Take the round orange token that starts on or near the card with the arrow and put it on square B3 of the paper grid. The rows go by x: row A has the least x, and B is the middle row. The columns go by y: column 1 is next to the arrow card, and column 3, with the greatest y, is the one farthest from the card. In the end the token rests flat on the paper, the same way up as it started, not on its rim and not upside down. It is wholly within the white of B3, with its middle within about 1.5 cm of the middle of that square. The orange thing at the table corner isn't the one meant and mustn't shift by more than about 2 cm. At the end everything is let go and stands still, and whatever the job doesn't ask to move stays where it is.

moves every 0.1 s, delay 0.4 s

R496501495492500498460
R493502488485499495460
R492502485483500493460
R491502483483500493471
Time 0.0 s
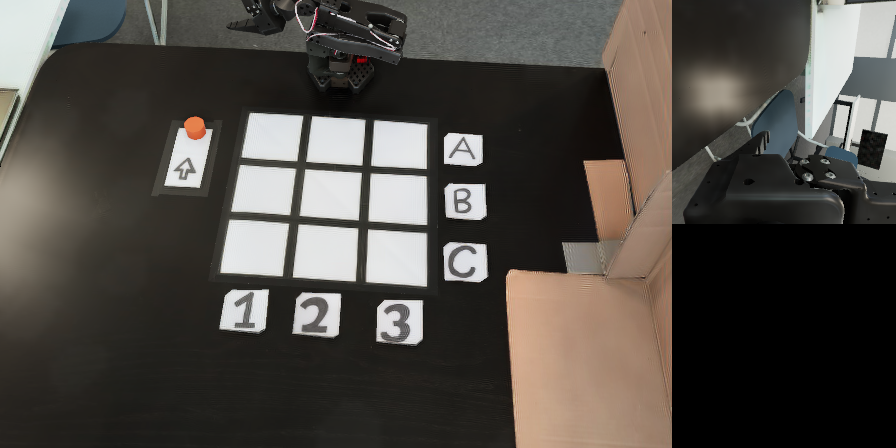C560 R457674444414546521546589492116

R492503483484500492483
R492503483484501492492
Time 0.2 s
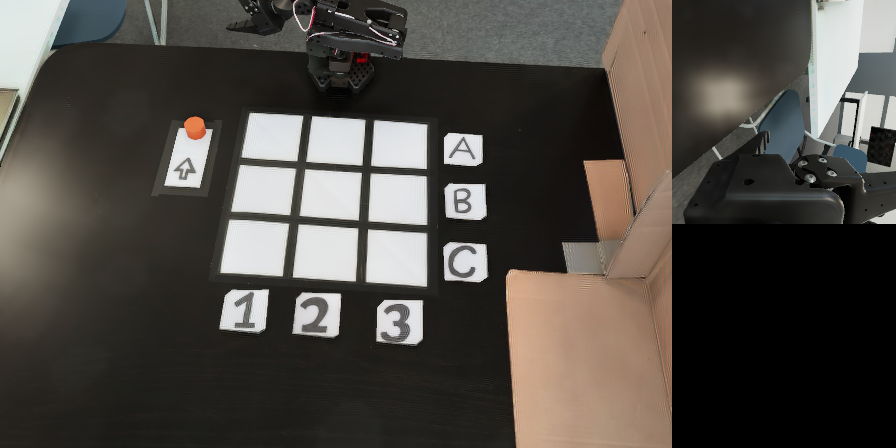C560 R456675444415550519547587483097

R492504482485502492500
R493504481485502491500
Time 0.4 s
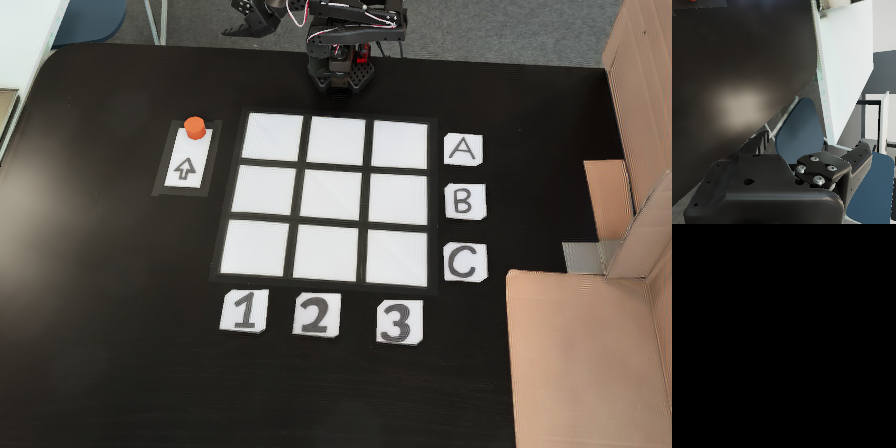C560 R454675441418556513551581471070

R494504481486503490500
R495505480487503489500
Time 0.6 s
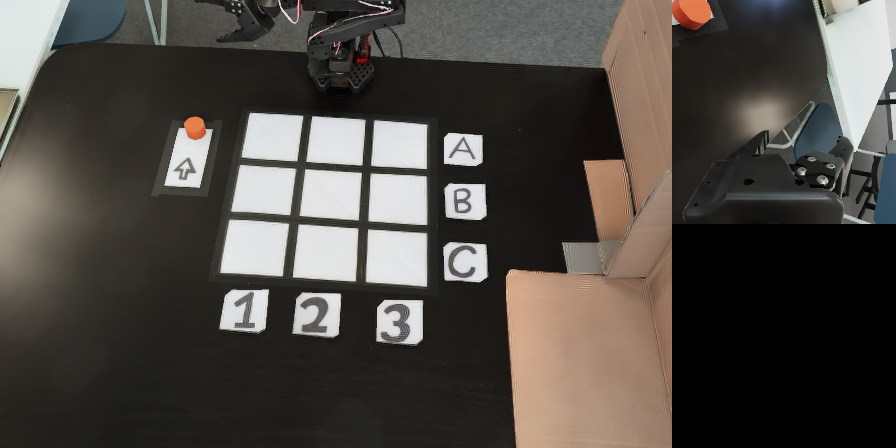C560 R453676438421561507554574460059

R496507479487504487500
R497508479488505486500
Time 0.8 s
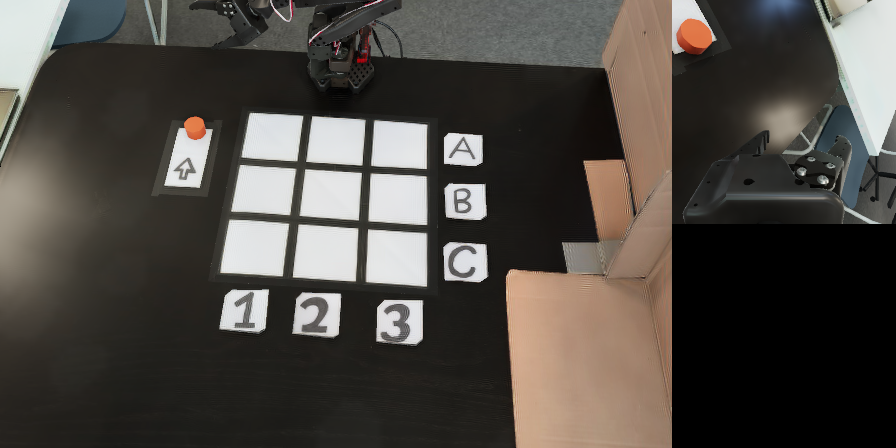C560 R451676435425566501556565450058

R498508478489505486500
R499509477490506486500
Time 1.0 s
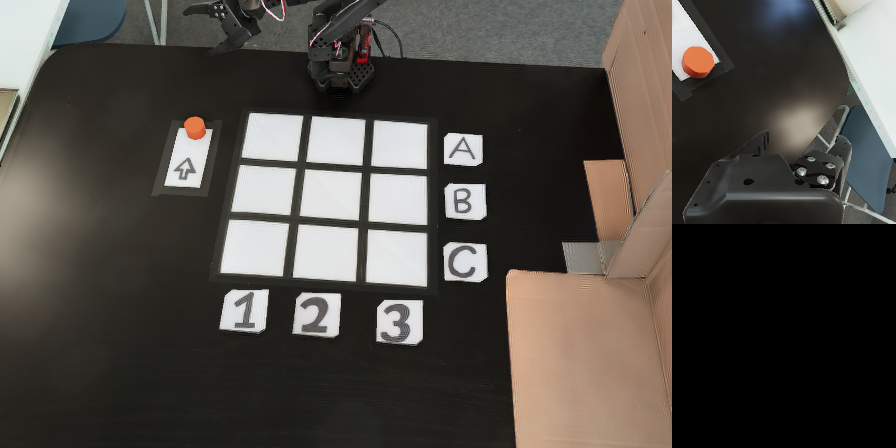C560 R449677431428570496557556440058

R499509476491507486500
R500510477493507485500
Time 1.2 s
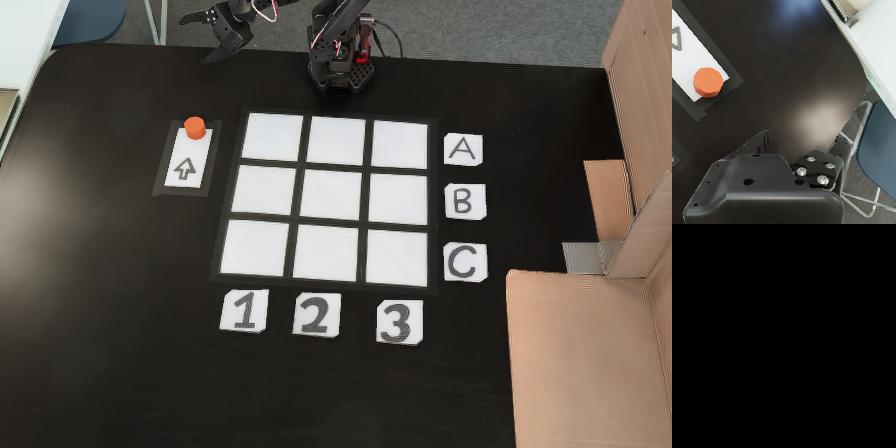C560 R448678427434575492558544432058

R502510478494507486500
R503509480496506488500
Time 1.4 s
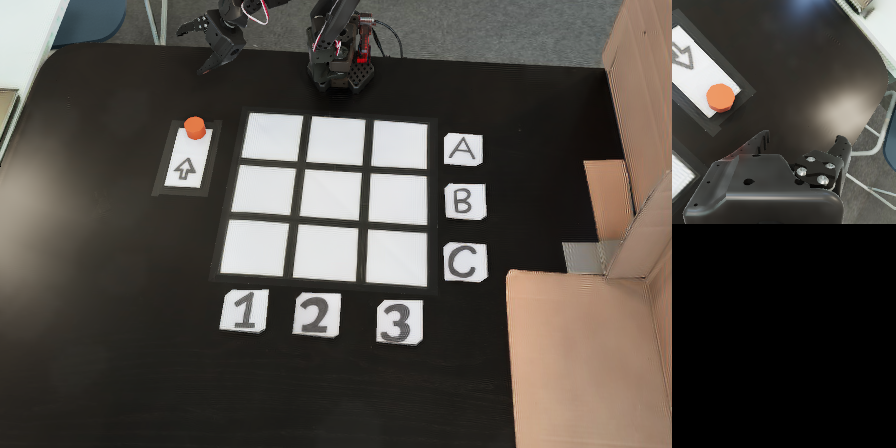C560 R447679423441580488558532425058

R503508484498504490500
R503507487499503492500
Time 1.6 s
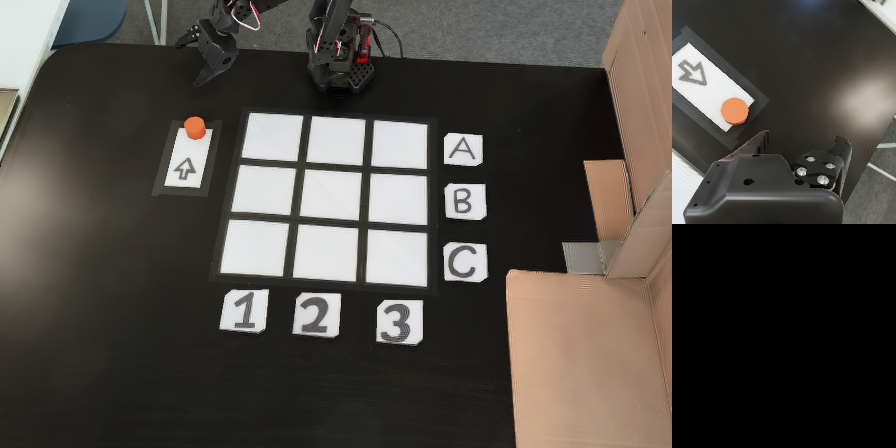C560 R446681418448584486555520419058

R504507489499502493500
R504505491500501494500
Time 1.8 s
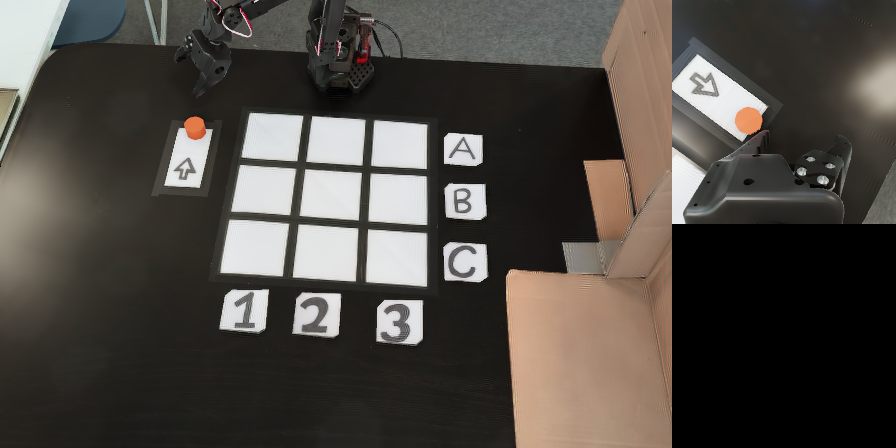C560 R446683414454588484551511415058

R504505492500501495500
R504505491500501495500
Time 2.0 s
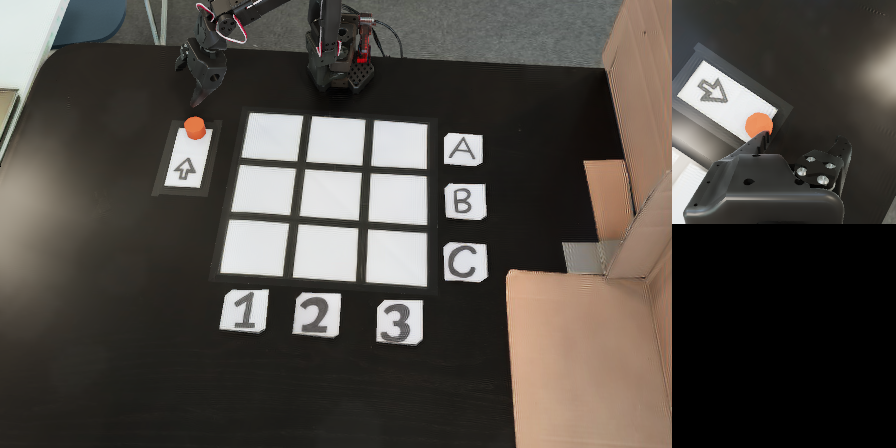C560 R446684412459590484548506412058

R504505492500501495500
R504504492500501495500
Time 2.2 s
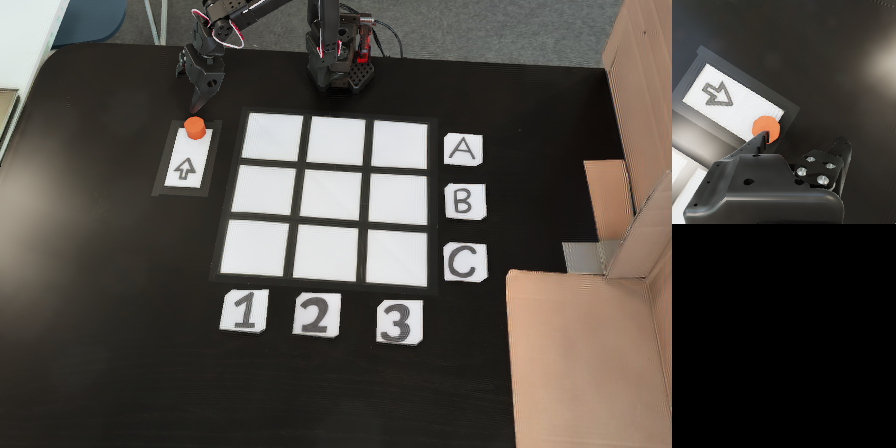C560 R446685410462591484545503411058

R504503495501500496500
R503502497
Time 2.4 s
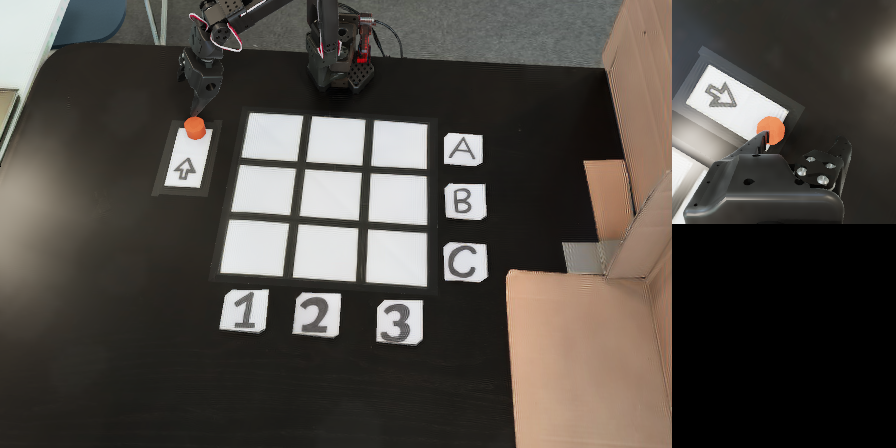C560 R446686408464592484544501410058

R503501498
R503501498
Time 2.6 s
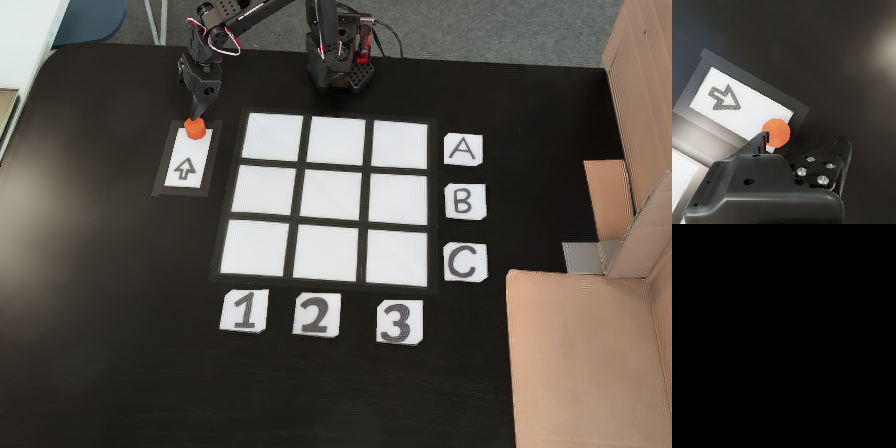C560 R446687407466593484541499409058

R503501498
R503501498
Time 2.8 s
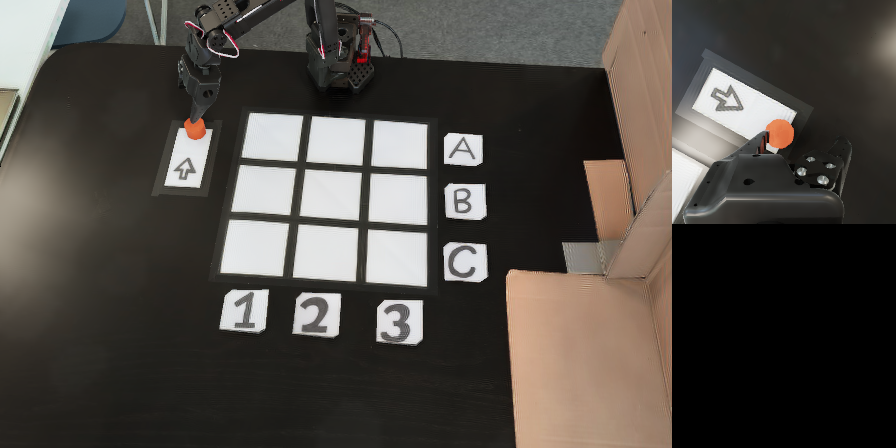C560 R446687406467593484541499409058

R503501498
R504501499
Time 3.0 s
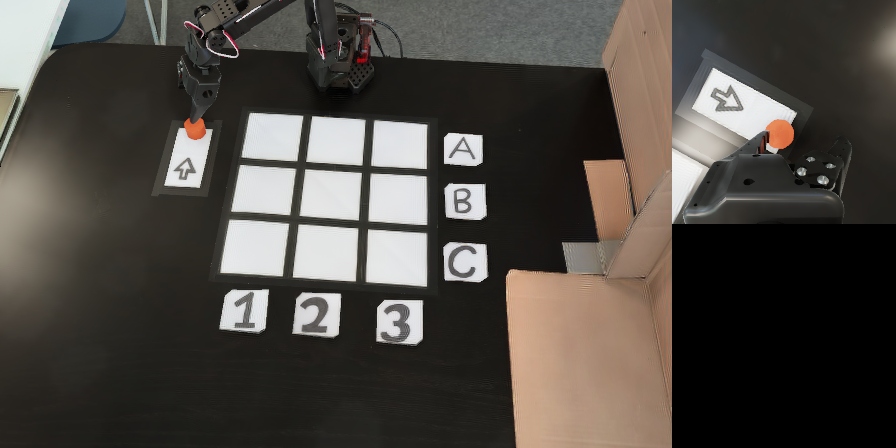C560 R446687406467593484541499409058

R504501498
R503501498
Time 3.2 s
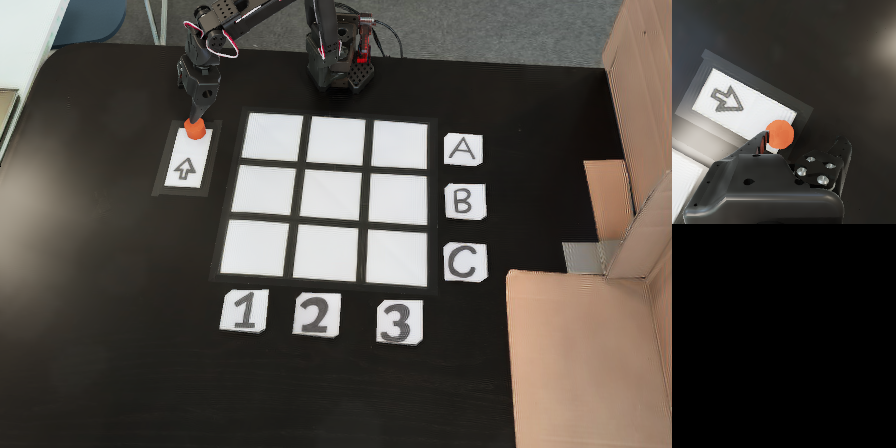C560 R446687406467593484541499409058

R503501499
R504501498
R504500498
R503501499
R504501499
R503501498
R509506494501495499500
R514508491501493499500
R512507493501494499500
R504507495500496500500
R501508496
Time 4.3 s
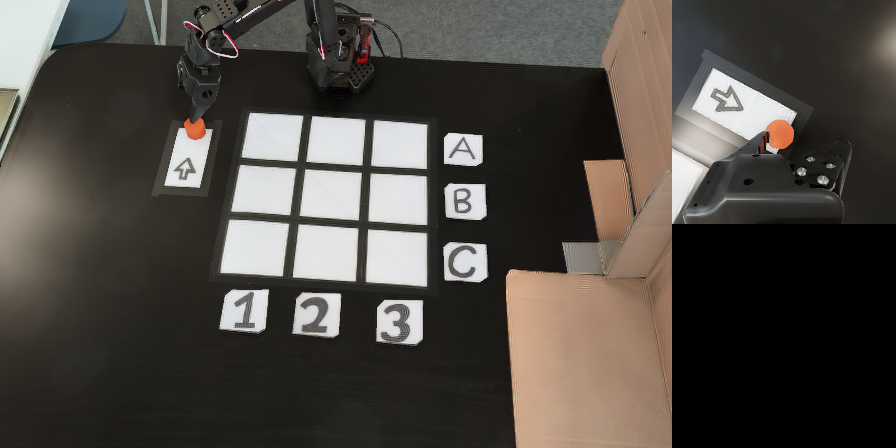C560 R446688406468593484541499409058

R501509497
R502509497
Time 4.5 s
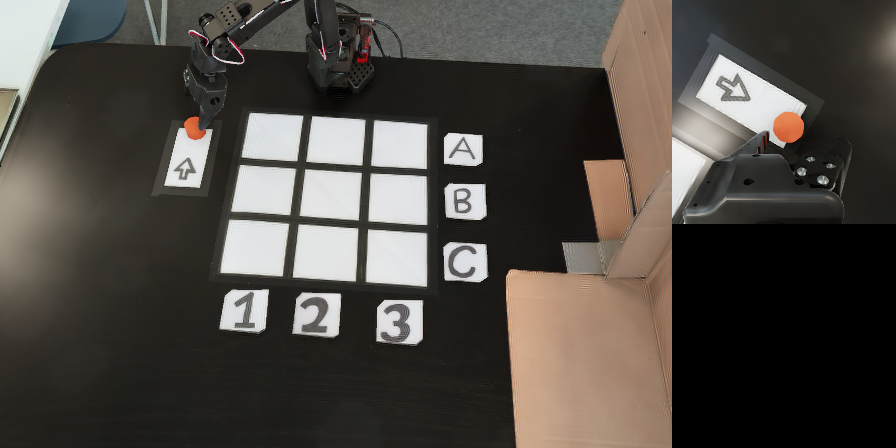C560 R449690405471594484544499410058

R502508497
R501508497
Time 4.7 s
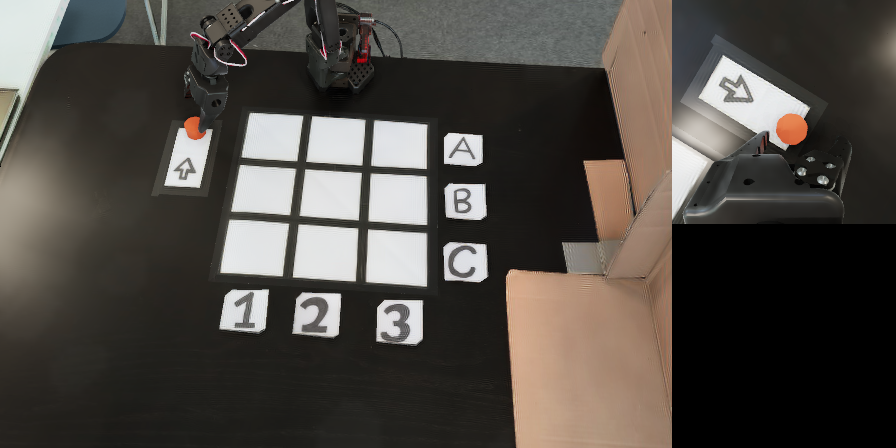C560 R448690404468593482545499411058

R501509497
R502507497
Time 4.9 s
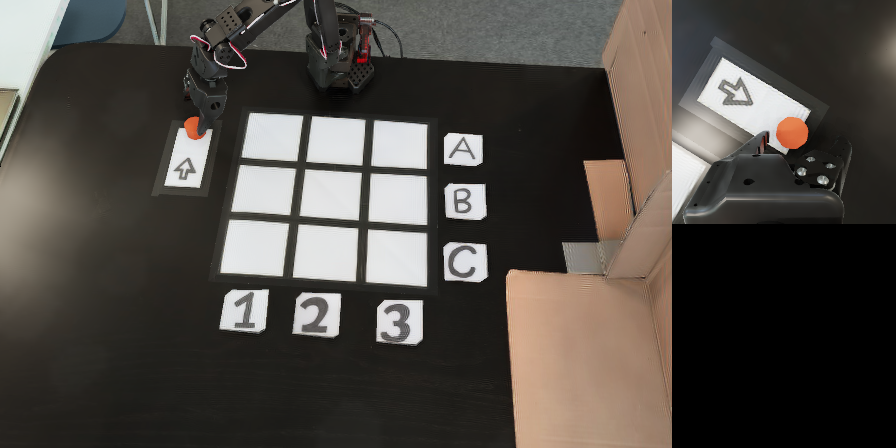C560 R448692404468593482545499411058

R502503498
R502502498
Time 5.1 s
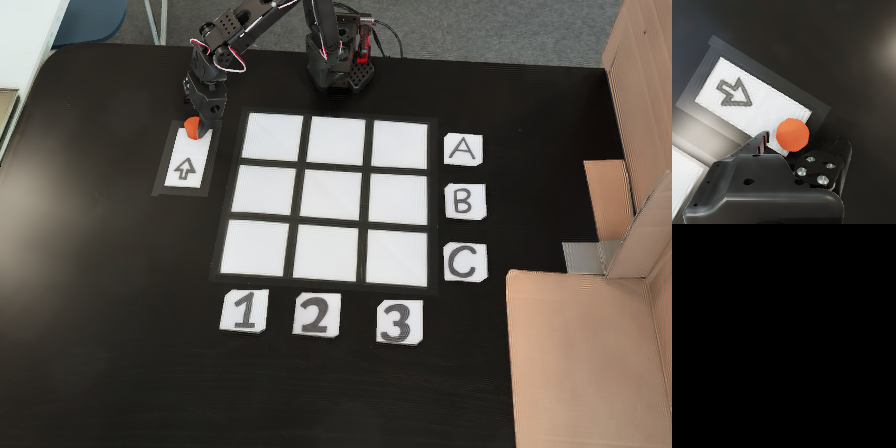C560 R448693404468593482545499411058

R503502498
R503501498
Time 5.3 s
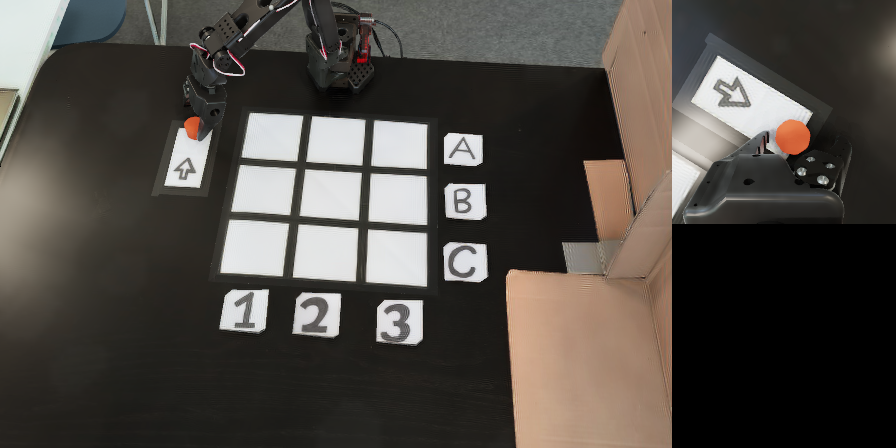C560 R447695404469593483545499411058

R502500497
R502501497
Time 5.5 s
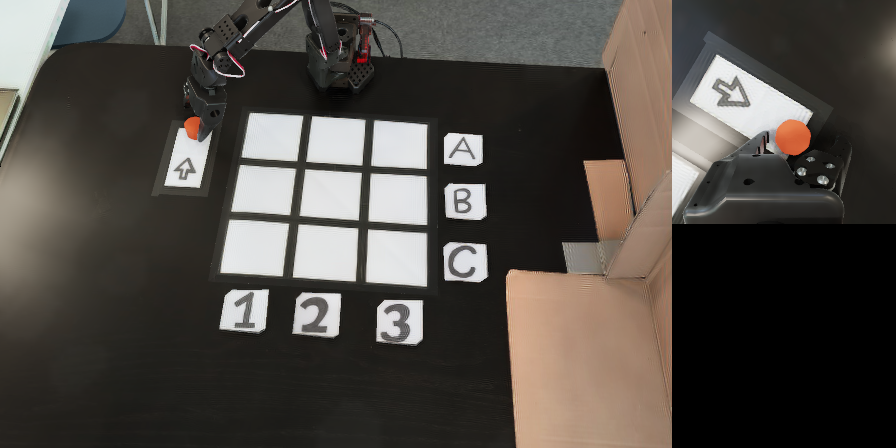C560 R447695404469593483545499411058

R503501498
R503501498
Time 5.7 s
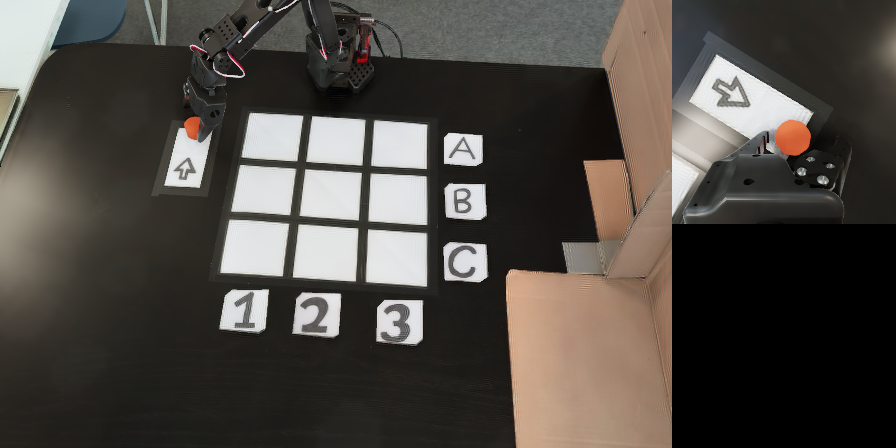C560 R447695403469593483545499411058

R502500498
R502501498
R503501498
R503501498
R502501498
R502500498501498500460
R503501498501498499460
R503501498501498499460
R503501498501498499472
R503501498501498499472
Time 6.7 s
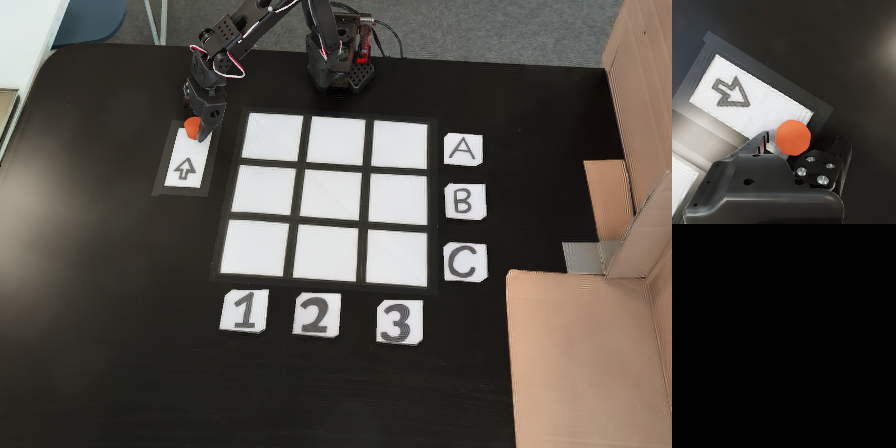C560 R447695403469594483545499411053

R503501498501498499472
R503494498
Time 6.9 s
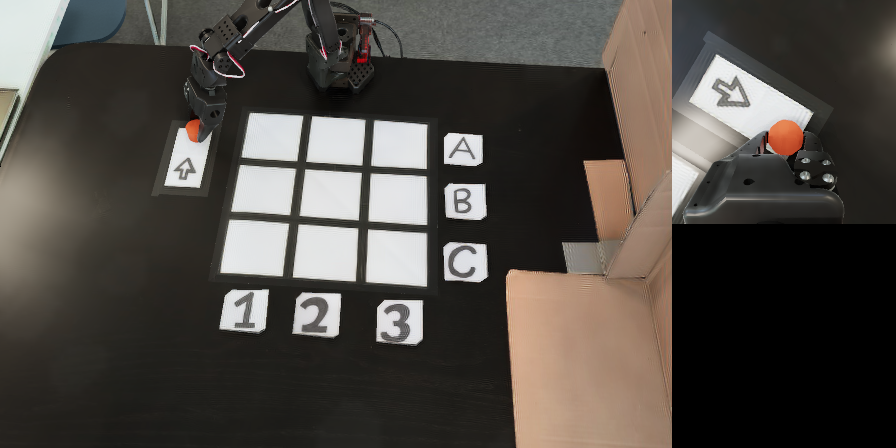C560 R447695403469594483545499411029

R503487498
R504480495500496500490
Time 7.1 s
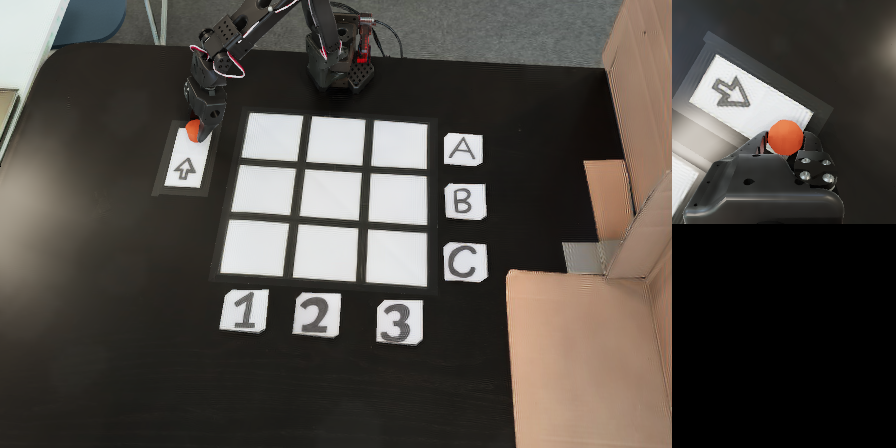C560 R447695403469594483545499411029

R504474491500495501490
R504484493500496500490
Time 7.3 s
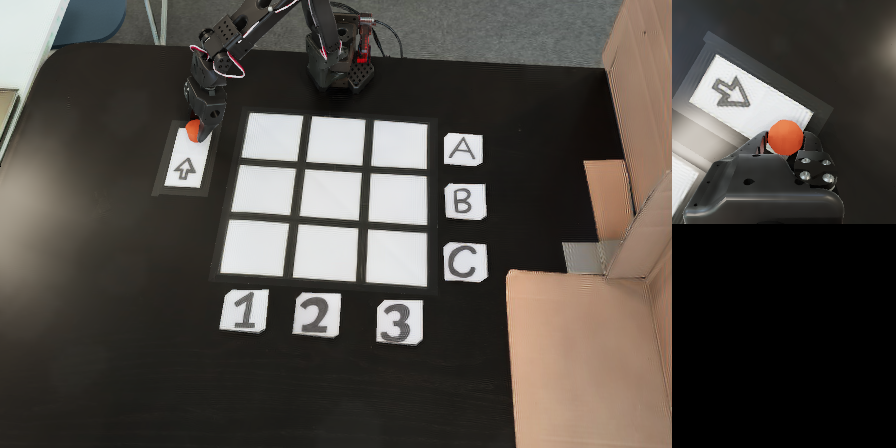C560 R448695404469594483545499411029

R502494496
R503498498
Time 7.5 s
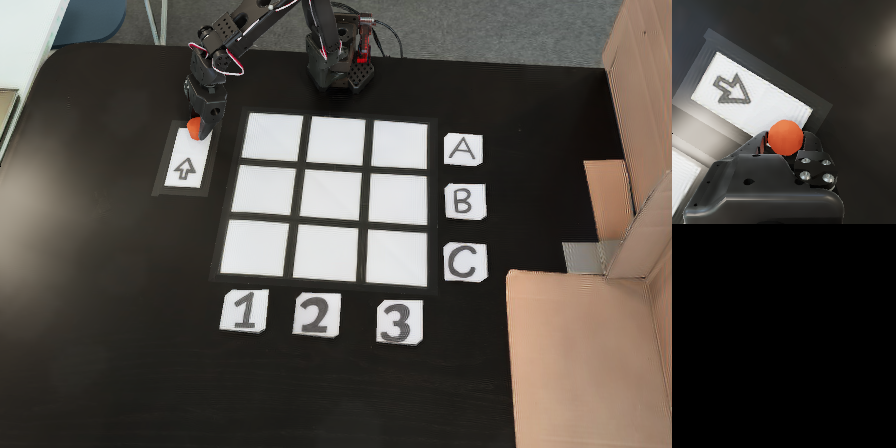C560 R448693404471594484545499411029

R503498498
R503499498
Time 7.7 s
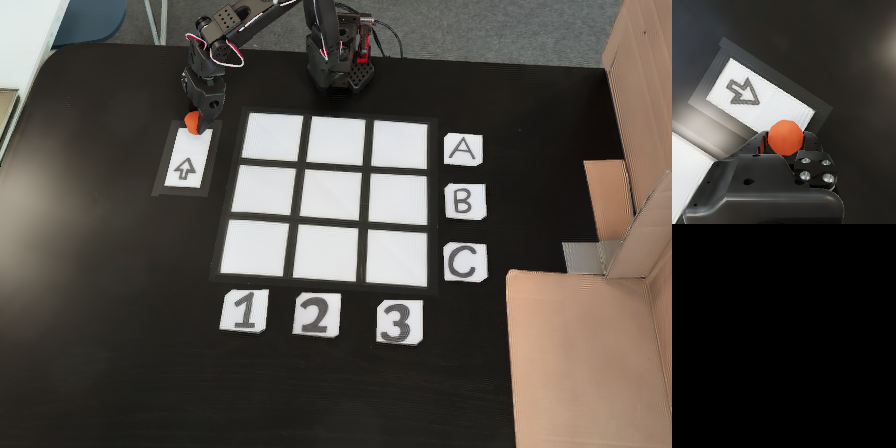C560 R448689402471594483547499412029

R503499498
R502498498
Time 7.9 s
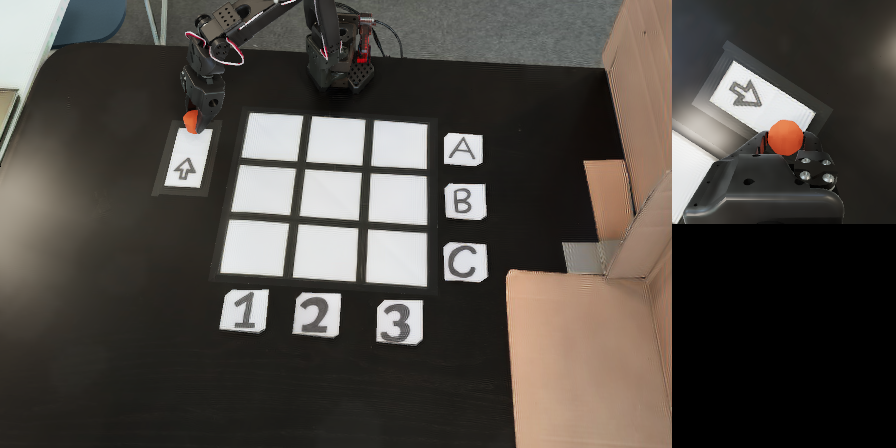C560 R448688402470594483547499412029

R502498498
R503499498
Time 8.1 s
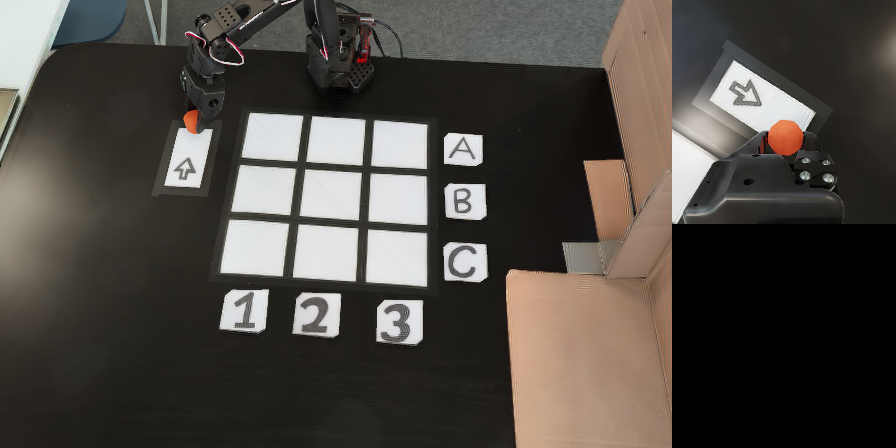C560 R448688402471594483547499412029

R503499498
R503498497
R503499498
R503499498
R502498498
R513498487500491500490
R523496475500484500490
R520497479501486500490
R521498482501487499490
R527498478501484499490
R522499483501487499490
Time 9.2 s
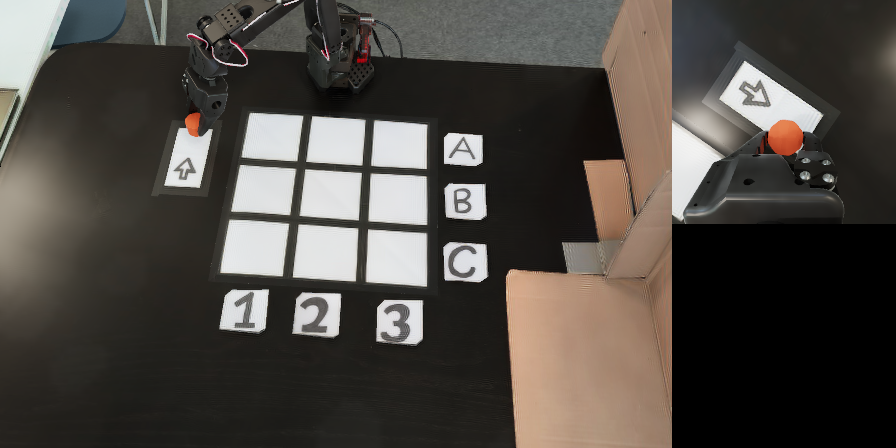C560 R450687398470593480553499415029

R523500486502487499490
R529499482502483499490
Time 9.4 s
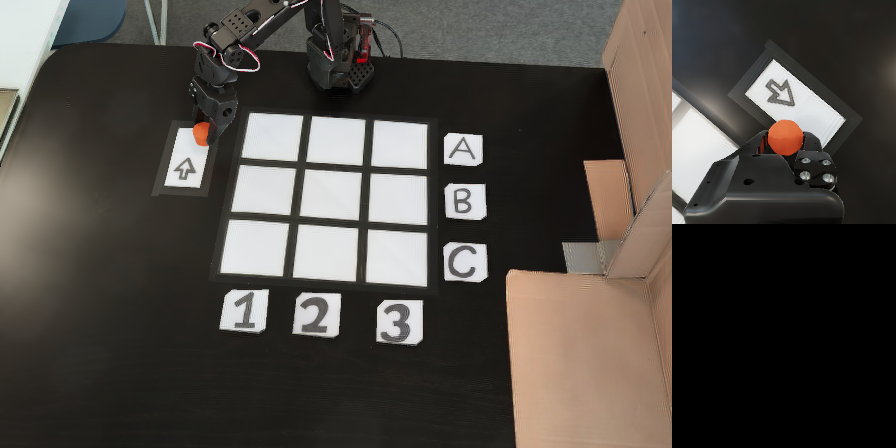C560 R454686394472593477560498420029

R523499486501487499490
R524499488501487499490
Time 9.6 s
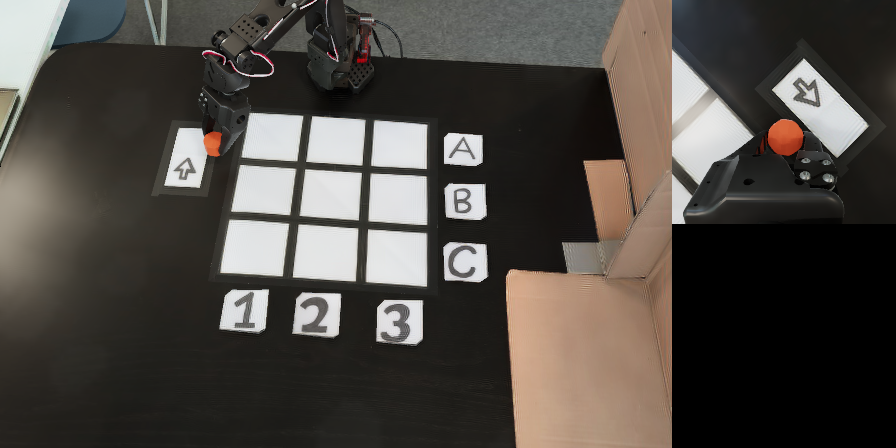C560 R458686389474593474568498427029

R531499484501483500490
R525500489501486500490
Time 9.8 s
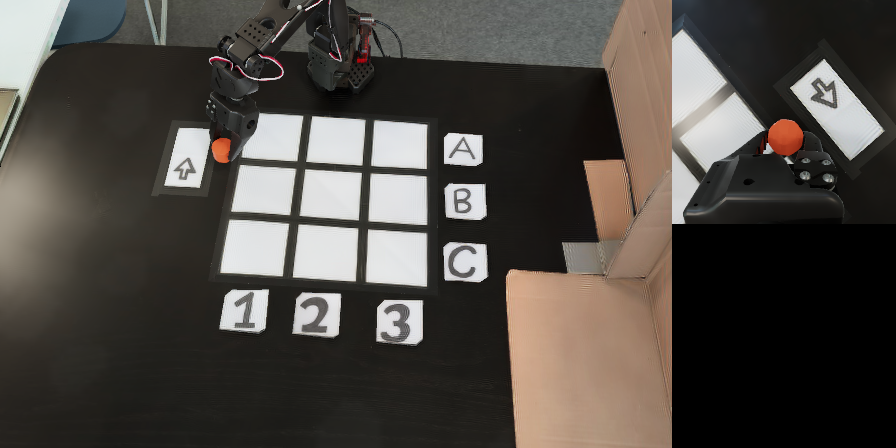C560 R463686386477593472574498433029

R526501491502487499490
R532500488501483500490
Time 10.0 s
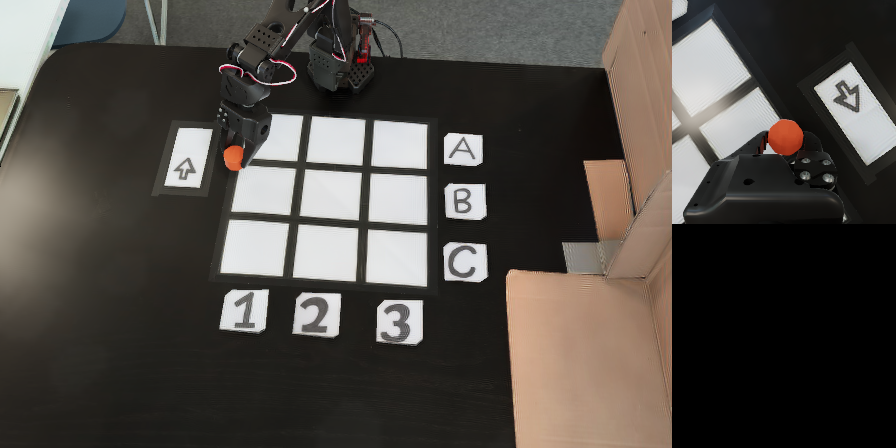C560 R467686383479593471579498439029

R525500492501487500490
R525501494502487500490
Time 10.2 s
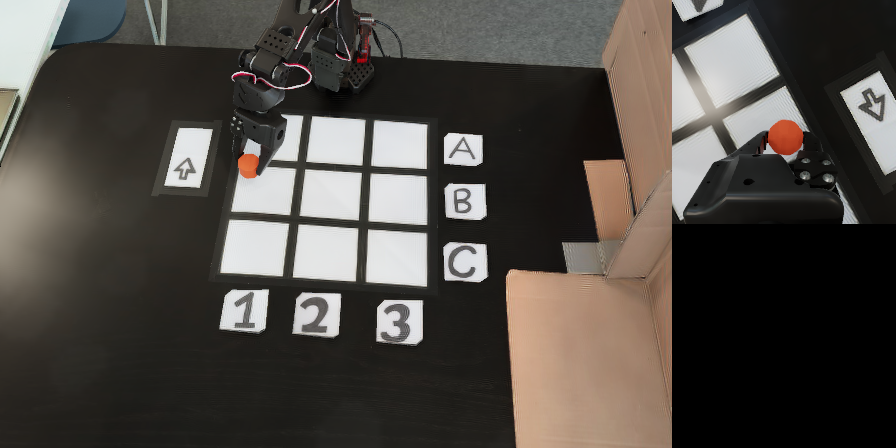C560 R472686379482593468585498448029

R533500492501483500490
R527500495501487500490
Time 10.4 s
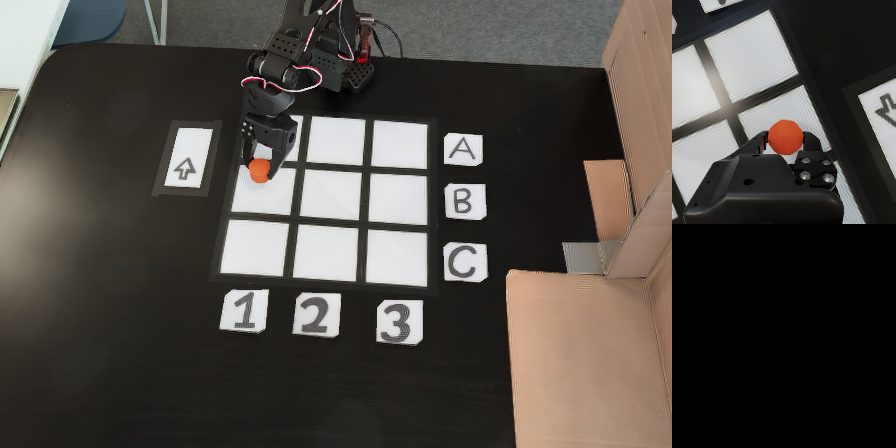C560 R477686377485593467590498455029

R527501497501487500490
R534502496501483500490
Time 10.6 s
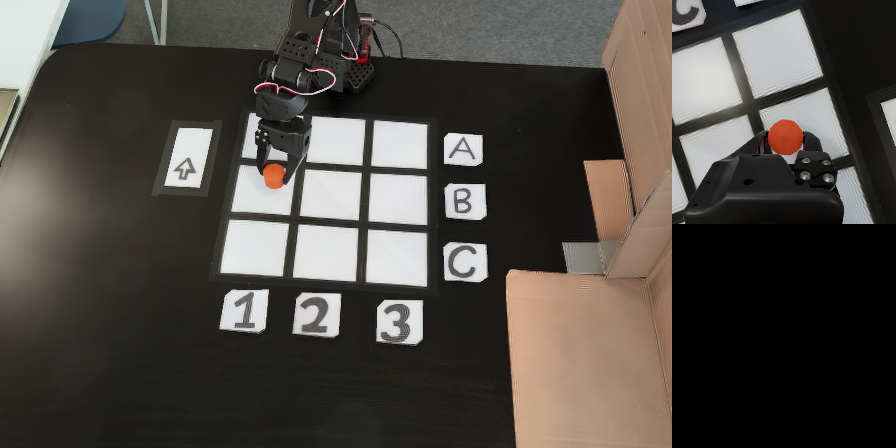C560 R482686375488593466593498463029

R526502497501486500490
R526503500501487500490
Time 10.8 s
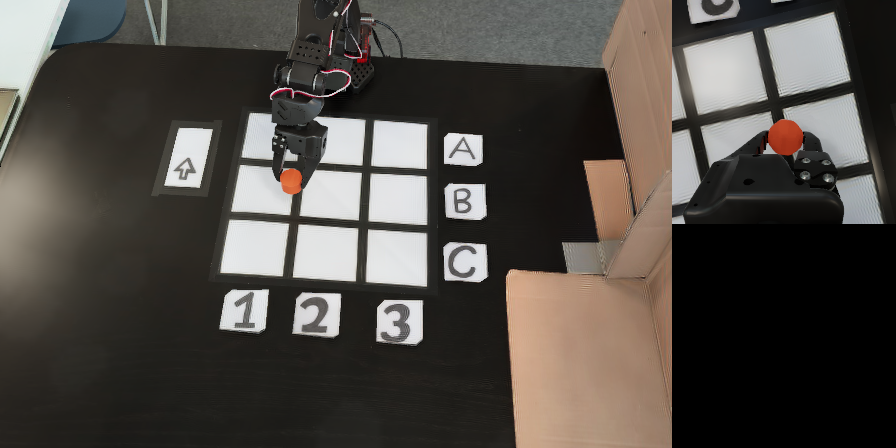C560 R488686373491593465596498472029

R534503500501483500490
R527503500501487500490
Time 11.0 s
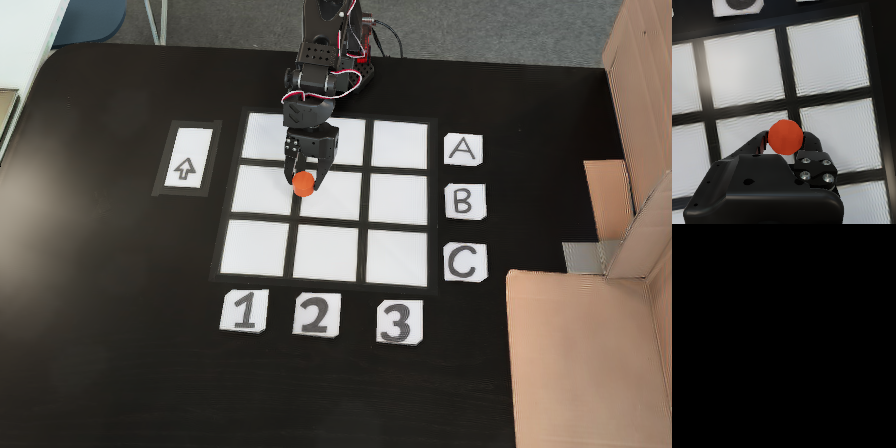C560 R493686372495593465598498481029

R526505502501487500490
R533507503501483501490
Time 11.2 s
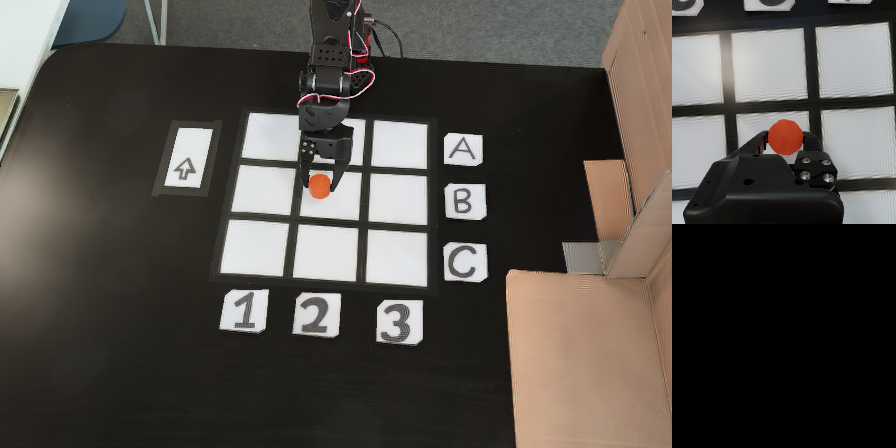C560 R498686371498593464599498489029

R527505503501487501490
R522507505501489501490
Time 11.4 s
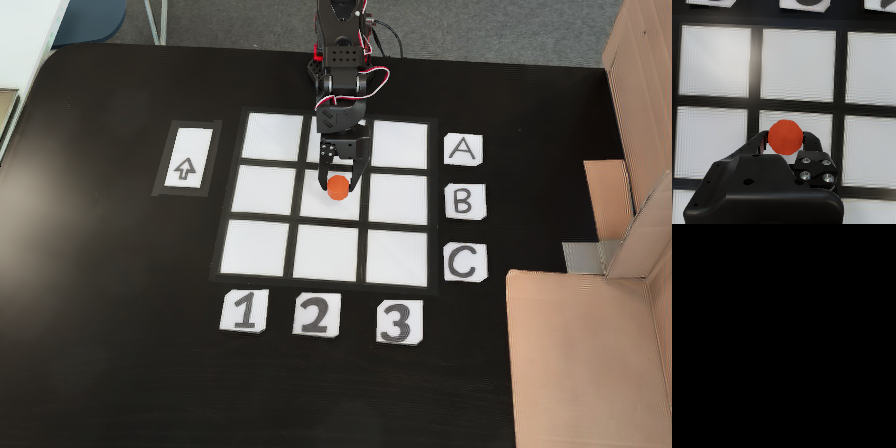C560 R504686371501594465600498499029

R523508505500488501490
R522509506501489501490
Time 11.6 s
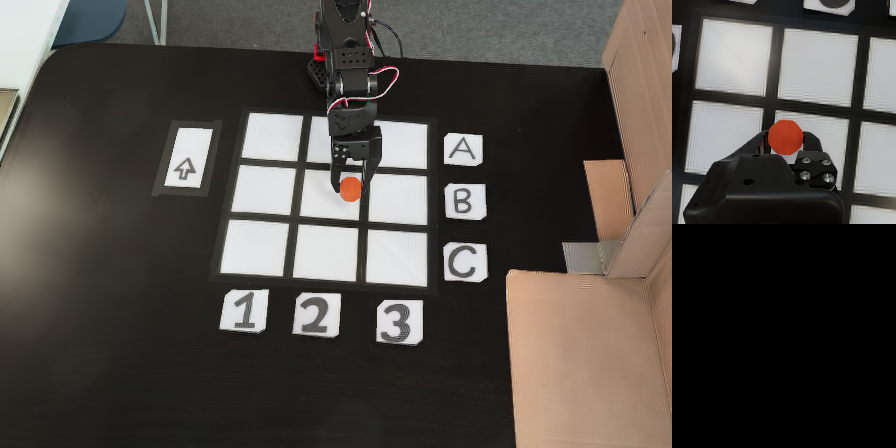C560 R510687370504593464600499508029

R513506504501493501490
R510507504501494501490
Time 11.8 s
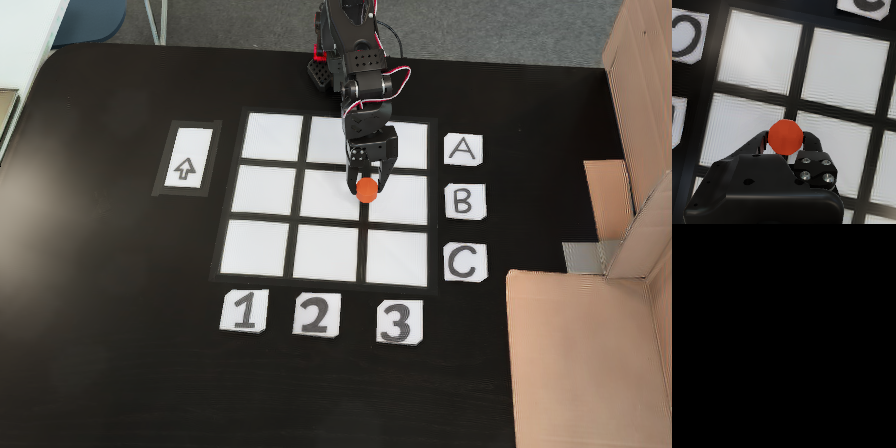C560 R515688371507593465599499515029

R510508504501494501490
R510509505502494501490
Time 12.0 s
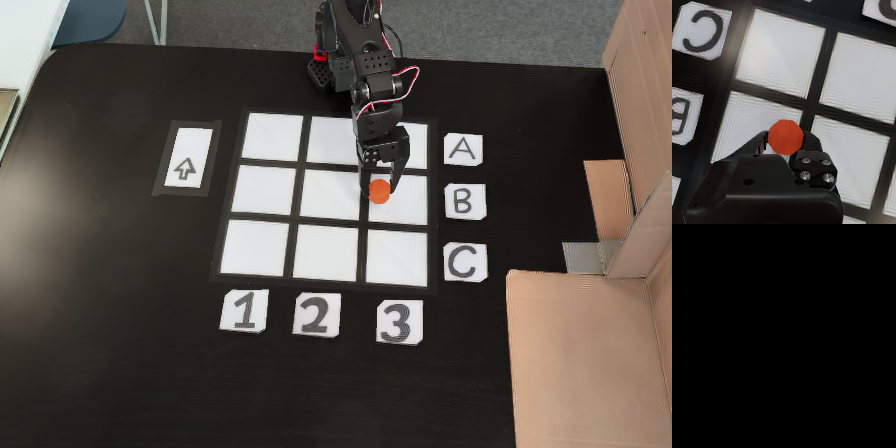C560 R519689371509593465597499522029

R509507505501495501490
R506505504501496501490
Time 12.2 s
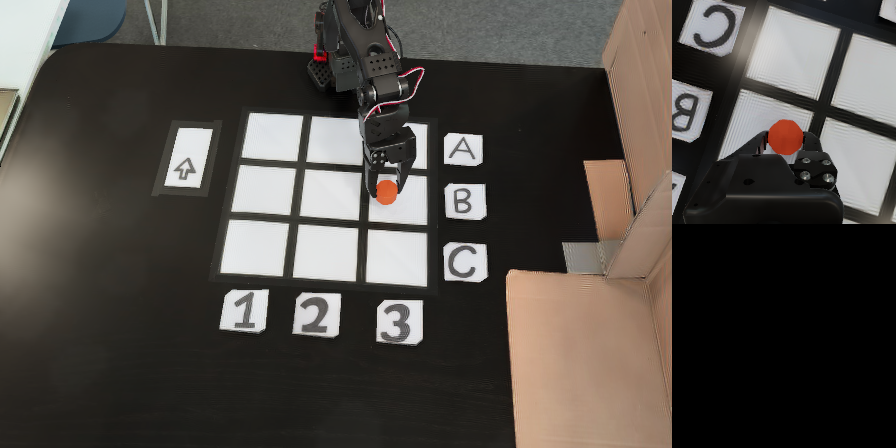C560 R521690371511593465597499525029

R504506503501497501490
R504508503501497501490
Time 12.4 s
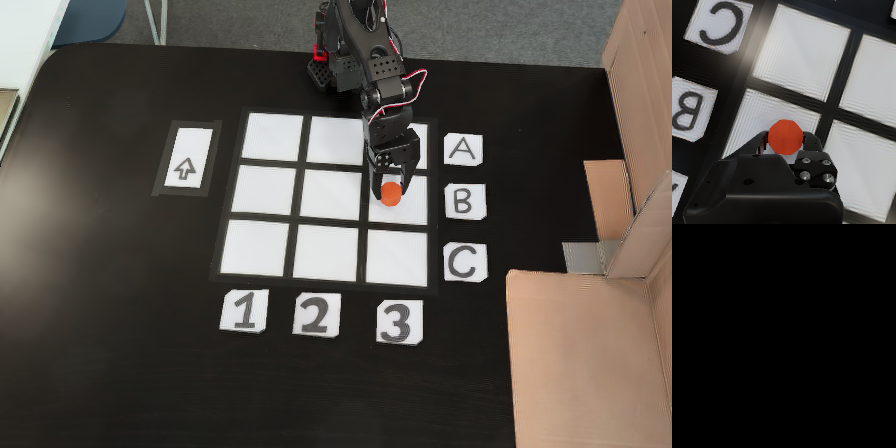C560 R523691371511593465596499528029

R505508504501496501490
R504508504501497501490
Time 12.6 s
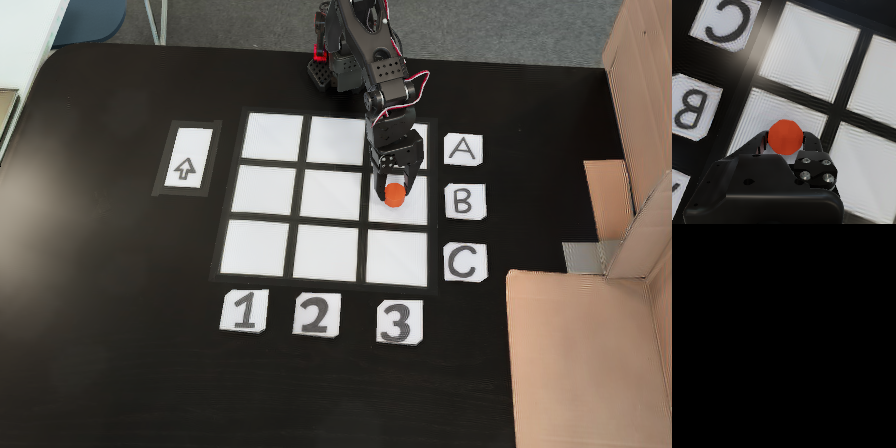C560 R524692372512593466595499530029

R503505503
R502503504
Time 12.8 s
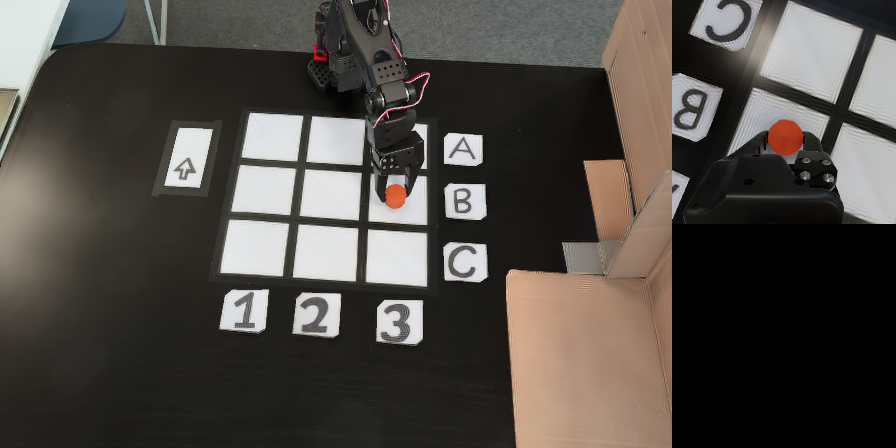C560 R524693372512593466595499530029

R502503504502498501490
R502502504501497501490
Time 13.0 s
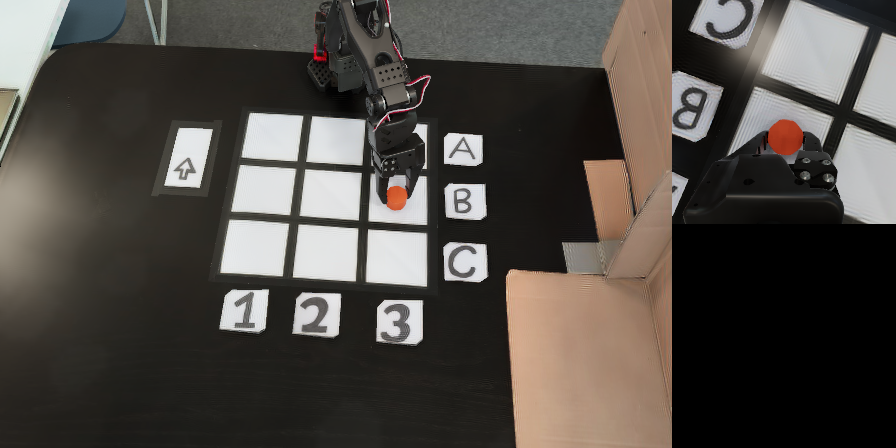C560 R525694372512593466595499531029

R502502504501497501490
R502503504
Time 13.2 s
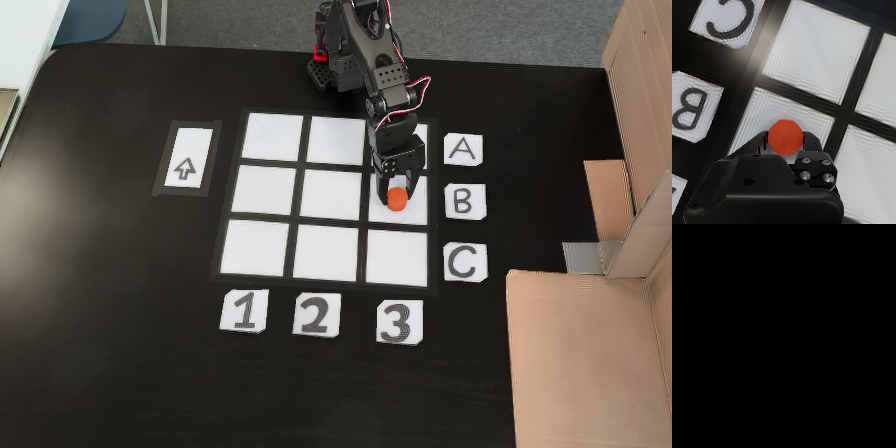C560 R525695372513593465595499531029

R502503504
R502503504502498501490
R502502504502498501490
R502502504502497501490
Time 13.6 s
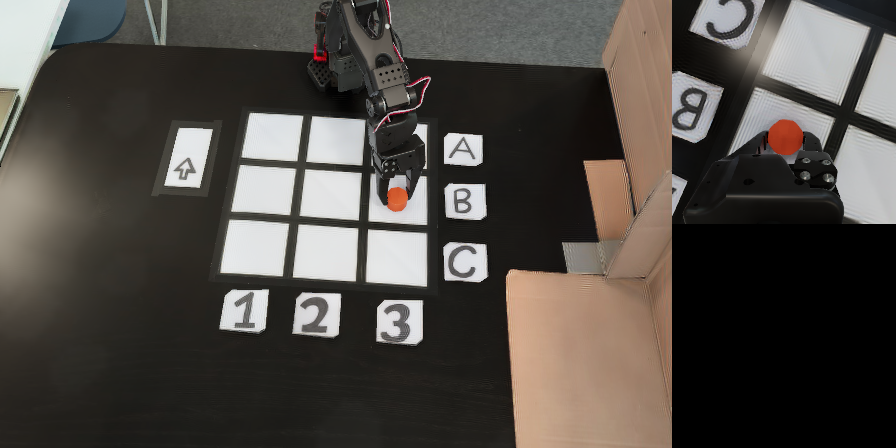C560 R525695372513593465595499531029

R502503504502497501490
R502502504502498501490
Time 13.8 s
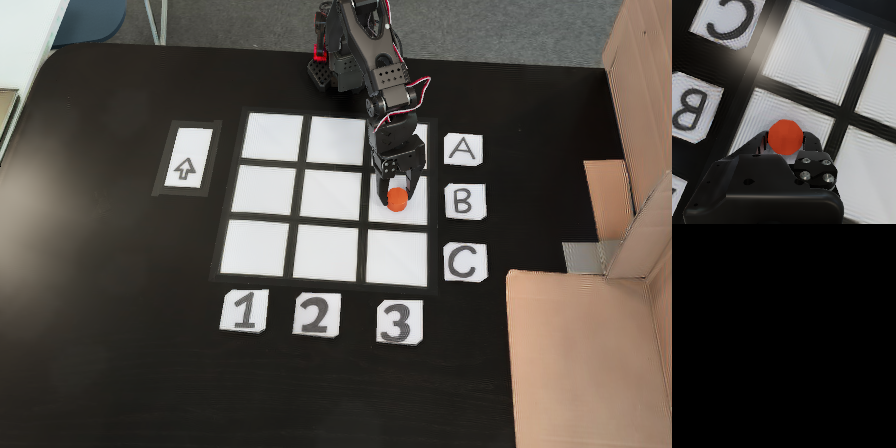C560 R525695371513593465595499531029

R502503504502498501490
R502503504501497501521
R502502504501497501521
R502502504502498501518
R502502503501498501505
R503502503
R503502503502498501500
